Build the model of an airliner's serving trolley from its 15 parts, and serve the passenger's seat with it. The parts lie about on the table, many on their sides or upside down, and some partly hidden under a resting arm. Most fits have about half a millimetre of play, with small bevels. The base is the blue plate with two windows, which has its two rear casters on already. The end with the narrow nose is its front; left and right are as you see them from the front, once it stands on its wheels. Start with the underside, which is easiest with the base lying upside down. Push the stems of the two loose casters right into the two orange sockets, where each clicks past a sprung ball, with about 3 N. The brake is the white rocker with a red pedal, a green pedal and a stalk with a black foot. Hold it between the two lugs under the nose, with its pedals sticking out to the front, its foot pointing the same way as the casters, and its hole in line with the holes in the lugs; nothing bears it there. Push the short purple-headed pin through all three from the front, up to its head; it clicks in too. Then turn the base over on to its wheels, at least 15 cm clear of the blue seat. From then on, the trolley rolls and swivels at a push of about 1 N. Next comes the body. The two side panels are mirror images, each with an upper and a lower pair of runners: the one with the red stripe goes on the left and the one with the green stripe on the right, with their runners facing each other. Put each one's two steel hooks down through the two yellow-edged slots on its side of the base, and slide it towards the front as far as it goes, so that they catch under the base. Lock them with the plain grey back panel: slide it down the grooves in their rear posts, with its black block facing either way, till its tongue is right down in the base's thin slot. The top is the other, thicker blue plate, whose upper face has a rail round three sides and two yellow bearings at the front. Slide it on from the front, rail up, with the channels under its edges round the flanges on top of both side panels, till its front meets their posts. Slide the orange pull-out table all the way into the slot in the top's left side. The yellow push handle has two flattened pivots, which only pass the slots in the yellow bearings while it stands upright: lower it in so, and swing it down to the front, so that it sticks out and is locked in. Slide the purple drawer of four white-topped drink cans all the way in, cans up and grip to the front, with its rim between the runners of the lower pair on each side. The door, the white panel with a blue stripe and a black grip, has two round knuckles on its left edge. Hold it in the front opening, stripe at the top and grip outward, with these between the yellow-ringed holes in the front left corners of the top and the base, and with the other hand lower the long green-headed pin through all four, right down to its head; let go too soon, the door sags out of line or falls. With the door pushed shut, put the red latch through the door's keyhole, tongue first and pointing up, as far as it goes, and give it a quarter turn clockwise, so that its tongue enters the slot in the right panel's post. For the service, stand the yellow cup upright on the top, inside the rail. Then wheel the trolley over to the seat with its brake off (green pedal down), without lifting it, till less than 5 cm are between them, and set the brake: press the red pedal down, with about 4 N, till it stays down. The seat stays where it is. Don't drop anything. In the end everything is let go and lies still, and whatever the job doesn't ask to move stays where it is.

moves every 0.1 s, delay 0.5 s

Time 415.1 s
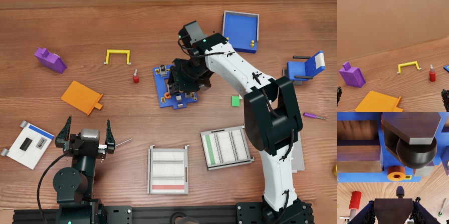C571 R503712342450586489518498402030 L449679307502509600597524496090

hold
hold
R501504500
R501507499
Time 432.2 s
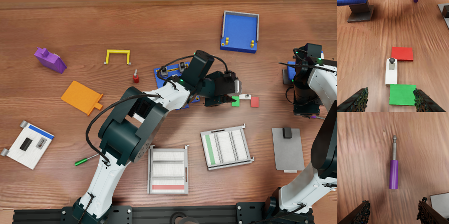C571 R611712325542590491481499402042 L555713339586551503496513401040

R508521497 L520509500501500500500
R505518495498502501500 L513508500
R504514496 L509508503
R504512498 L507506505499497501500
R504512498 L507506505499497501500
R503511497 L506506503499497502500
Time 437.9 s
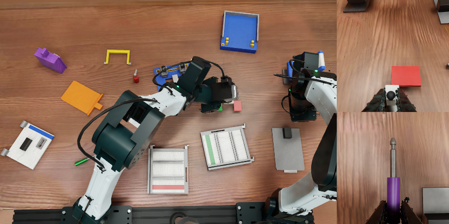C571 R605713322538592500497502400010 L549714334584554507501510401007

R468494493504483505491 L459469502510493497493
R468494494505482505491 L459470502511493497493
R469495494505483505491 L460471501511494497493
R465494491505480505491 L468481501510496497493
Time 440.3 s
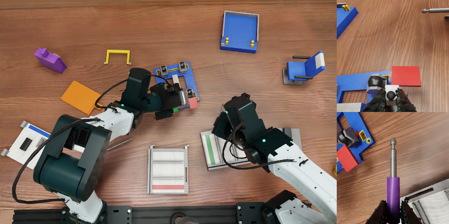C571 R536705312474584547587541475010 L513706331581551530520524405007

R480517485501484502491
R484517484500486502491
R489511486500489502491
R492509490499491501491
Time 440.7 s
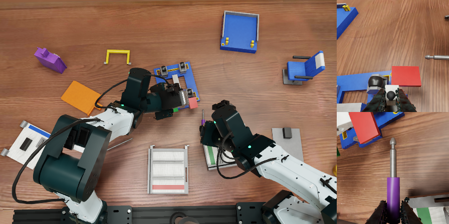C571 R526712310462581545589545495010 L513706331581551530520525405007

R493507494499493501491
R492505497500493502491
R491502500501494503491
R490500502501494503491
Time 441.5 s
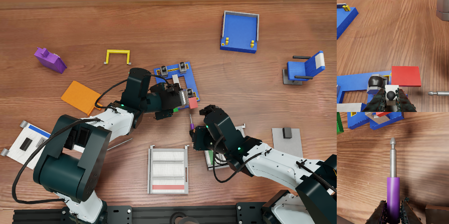C571 R519719308454579540588546511010 L513706331581550530520525405007

R493492503502497504491
R493492503502497504491
R493492503502497504491
R495494502501498503491
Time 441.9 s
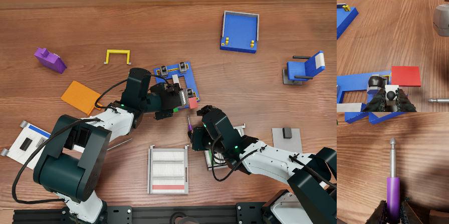C571 R518721308453580538588545513010 L513706331581550530520525405007

R497495502
R498497502
R499497502
R500498501
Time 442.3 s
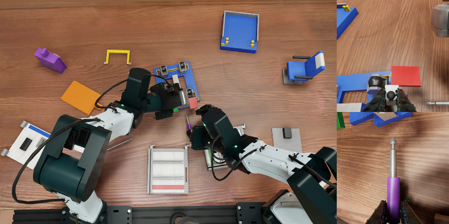C571 R517720309452579538587547515010 L513706331581550530520525405007

hold
hold
hold
L500503501
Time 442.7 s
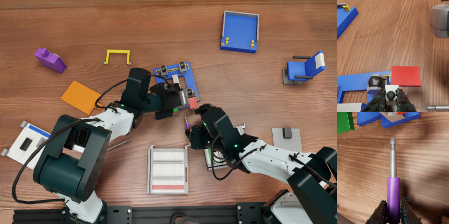C571 R516719309449578537586548516010 L513706331581550530520525405007

L499506502499500498493
L499509502
L499512499497500499493
L500518496495501500493
L500522496495501500493
L500521496495501500493
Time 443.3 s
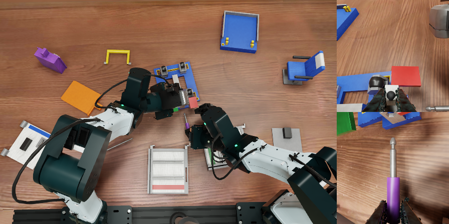C571 R516719309449578537586548516010 L513705332581550531520526405007

L499518495495501500493
L500515495495501500493
L500514496495501500493
L500514496495501501493
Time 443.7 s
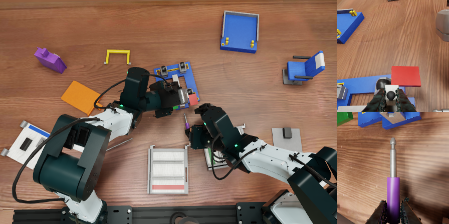C571 R516719309449578537586548516010 L513704333582547533521528406007

L500514496496501501493
L500511497497501501493
L500506498
L500503499
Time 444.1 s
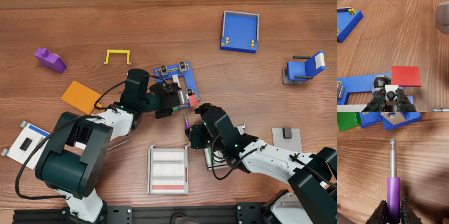C571 R516719309449577538586549516010 L513706333582547532521527406007

hold
hold
hold
hold
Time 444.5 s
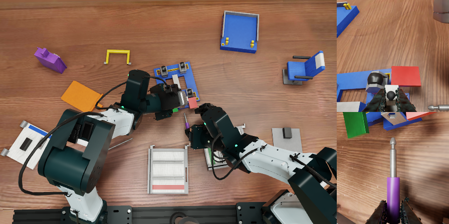C571 R516719309449577538586549517010 L513709332582548531521524405007

hold
hold
L500501501
L500503500500500500493
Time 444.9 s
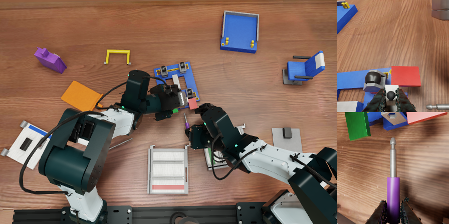C571 R516719309449577538586549517010 L513709332582549530521524405007

L500505500
L499506500499500499493
L499503500
L499503500
L499503500
L499503500
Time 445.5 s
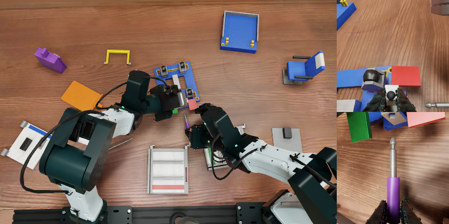C571 R516719309449577538586549517010 L513710332582549529520523405007

L499503500
L499503500
L501504497
L502504495
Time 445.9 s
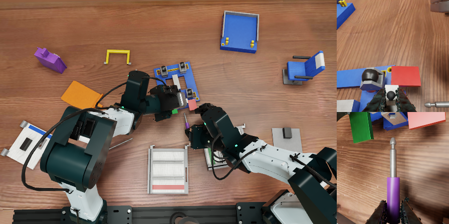C571 R516719309449577538586549517010 L513711332583548528520522405007

L502504495
L501504496
L500504497
L500504497
L500504497
L500503498
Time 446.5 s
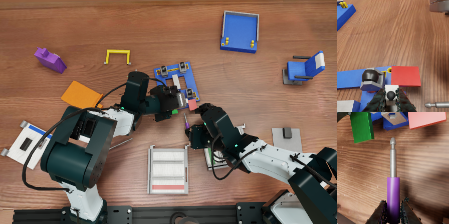C571 R516719309449577538586549517010 L513711332583547529520523405008

L500502498
L500502498
L500502498
L500502498
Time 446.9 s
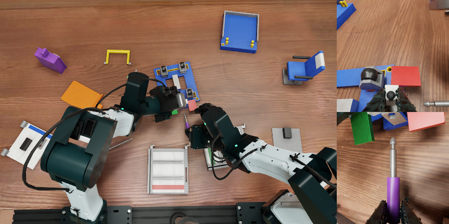C571 R516719309449577538586549517010 L513711331583548529521523405008

L501502498
L500502499498501501493
L499502500496500500493
L499500501495500499493
L499501502494500499493
L499501502493500499493
L498501502493500498493
L498501503493500498493
L498501503493501498493
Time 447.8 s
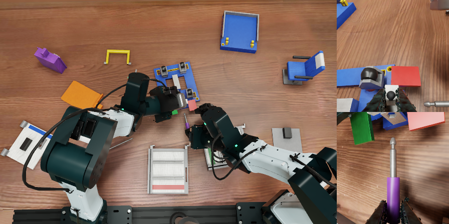C571 R516719309449577538586549516010 L513711331583548530521522405008

L499501502492501497493
L500501502492501497493
L500501502492502496493
L500501502492502496493
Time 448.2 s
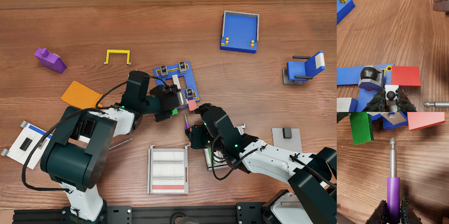C571 R516719309449577538586549516010 L513711332582550528522519404008

L500501502492502495493
L500500502493502495493
L500500502493502496493
L500500503492502496493
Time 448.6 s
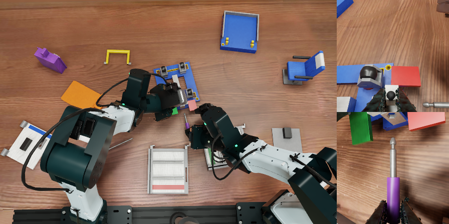C571 R516719309449577538586549516010 L513711332582551526522514403008

L500499504493502495493
L500496505494501495493
L502490507498502494493
L502487509500502494493
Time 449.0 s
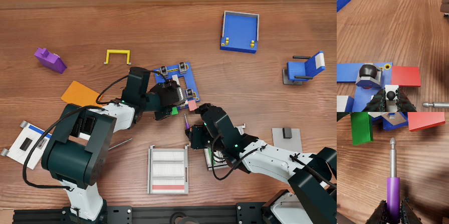C571 R516719309449577538586549516010 L513712332582552523522508403008

L502487508500502494493
L502487509500502494493
L502488508501502495493
L502489507502501496493
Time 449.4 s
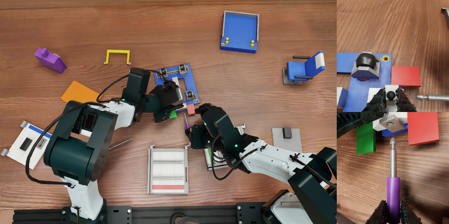C571 R516719309449577538586549516010 L512715330582555519523499403008

L501491506503501498493
L501493505503500499493
L501494505503500499493
L500497503
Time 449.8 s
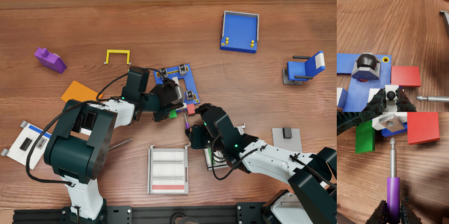C571 R516719309449577538586549516010 L512715331583553517522496402008

L500497503
L500498503
L500499502
L500499502
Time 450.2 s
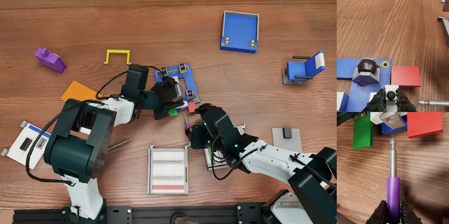C571 R516719309449577538586549516010 L513713332585551516521496402008

hold
hold
L501502500
L502503500
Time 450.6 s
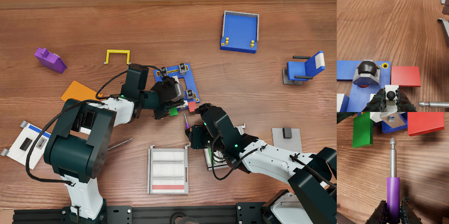C571 R516719309449577538586549516010 L513713332585550516521497402008

L502506499
L502509497
L501510496
L501511495
L501511494
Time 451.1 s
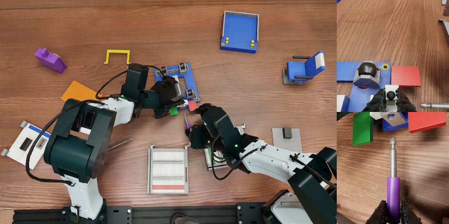C571 R516719309449577538586549516010 L513712332585550517521498402008

L501511494497500501493
L500511494497499502493
L500512493497500502493
L499511493497500502493
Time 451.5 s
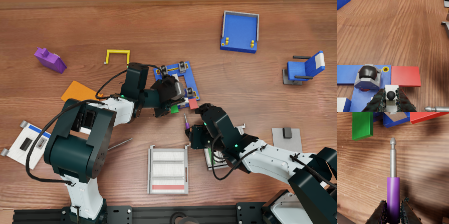C571 R516719309449577538586549516010 L513711334585548519521500402008

L499510494497499502493
L499507494
L500505494
L501503495
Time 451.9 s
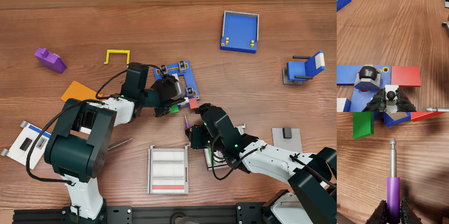C571 R516719309449577538586549516010 L513711334586548519522500402008

L502501495
L502501496
L502501496
L502500497
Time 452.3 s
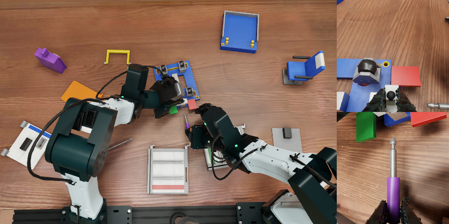C571 R516719309449577538586549516010 L512713334584550520523499403008

L501500497
L501499498
L501499498
hold
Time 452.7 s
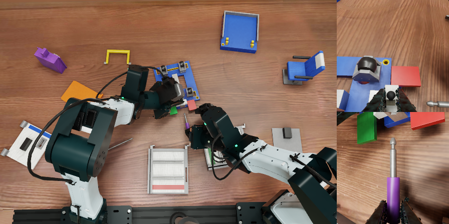C571 R516719309449577538586549516010 L512714333584551520524499403008

hold
hold
hold
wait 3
L501500501
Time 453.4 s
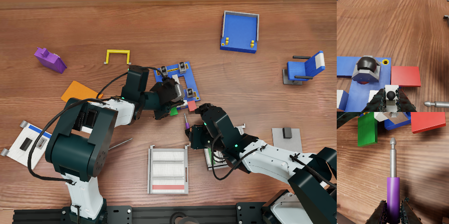C571 R516719309449577538586549516010 L513714333584551519523498403008

L503500501
L503500501
L502500502
L501500503
L501500503
L501500503
L501500503
L501500503
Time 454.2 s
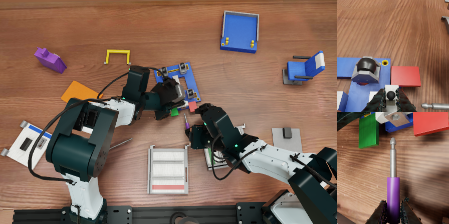C571 R516719309449577538586549516010 L513714332584550518522498403008

L501500503
L500500503
L500500503
L500500503
L500500503
L500500502
L499500502
L499500502
L499500502
L499500502
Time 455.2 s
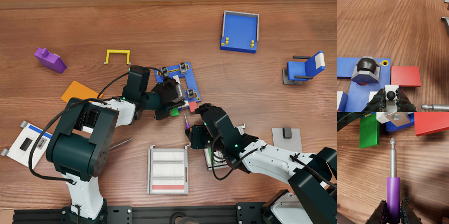C571 R516719309449577538586549516010 L513714332585550518522497403008

L499500502
L499500502
L501500501
L502500501
L502500501
hold
L501497500
L501496500
L501496500
L500496500
L500496500
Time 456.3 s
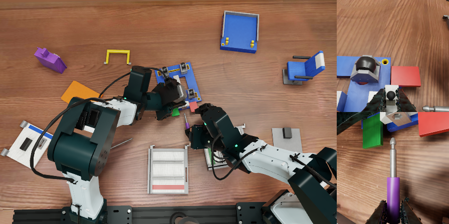C571 R516719309449577538586549516010 L514715332584551518523498403008

L500496500
L500496500
L500496500
L500497500
L500497500
L500497500
L500497500
L500497500
L500497500
L500497500
L500497500
L500497500
R501500504501499500491 L500497500501500499493
R503500506502498500491 L500497500
R504501508503498500491 L500498499502499499493
R502502506502497500491
R500504505501497500491 L498503498
R499505505500497499491 L498504498
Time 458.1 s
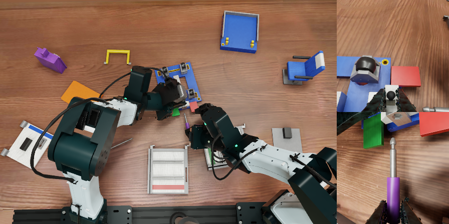C571 R516719309449577538586549516010 L514715332584551518523498403008

R498506505499497499491 L498504499
R497504504 L499504499
R496502504 L499503499
R495500504 L500502499
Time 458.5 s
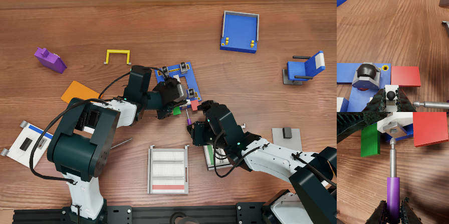C571 R517718312448575541585549518010 L515713333585548519522499403008

R495500504
R495500504
R495500504
R496500504
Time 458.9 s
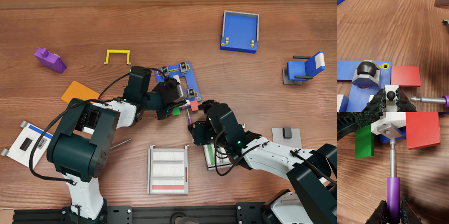C571 R518719313449576540586549518010 L514713333585549520523500403008

R497499503
R498500501
hold
hold
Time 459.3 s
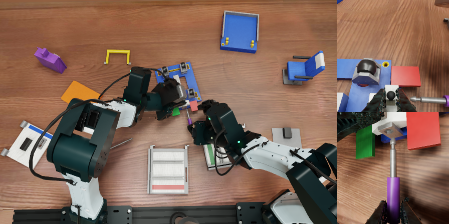C571 R518719313448576539585549519010 L514714333584549521524500403008

hold
hold
hold
R500500501
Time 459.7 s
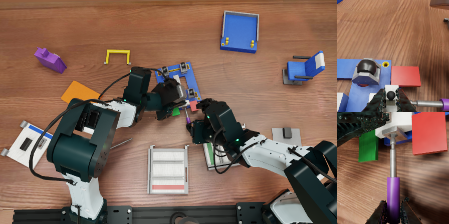C571 R517719314448576539585549520010 L514714333584549521524500403008

hold
R500500502
hold
R500499502
R500500502
R500500503
R501500502
R501500502
R501500502
R500500502
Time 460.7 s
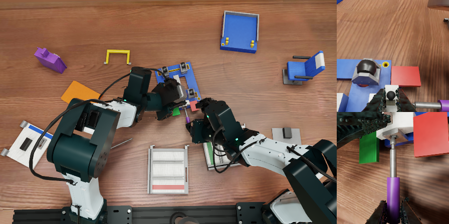C571 R516719314448576539585549520010 L514714332584550521524500403008

R500500502
R500500502
R501500503
R501500502
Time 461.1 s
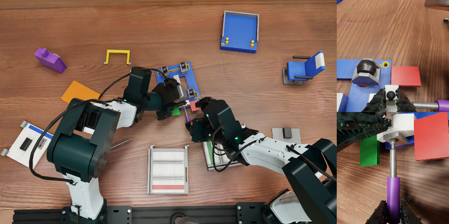C571 R516719315448576539585549520010 L514714332584550521524500403008

hold
hold
hold
hold
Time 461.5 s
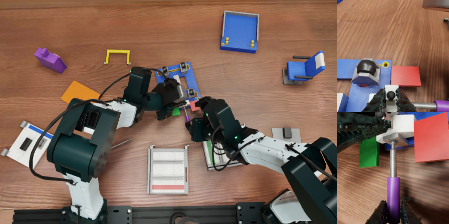C571 R516719315448576539585549520010 L514714332584550521524500403008

hold
R500500501
R500500502
R500499503
R499499503
R499499503
R499500503
R500500503
R500500502
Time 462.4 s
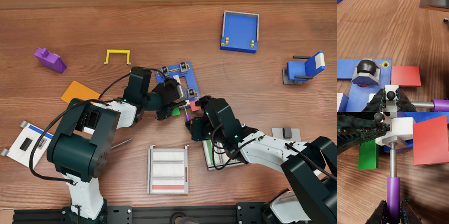C571 R516719316448576539585549520010 L514714332584549521524500403008

R500500502
hold
hold
hold
